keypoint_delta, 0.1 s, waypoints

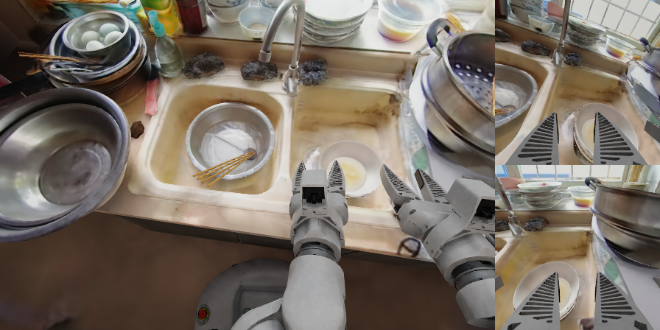R 334 479 201, 13 54 83, 99 -1 -15, 64. L 160 498 224, 26 51 82, 95 -31 -10, 65. Camera 680, -1 91 42, 100 1 0

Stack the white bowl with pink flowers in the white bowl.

done
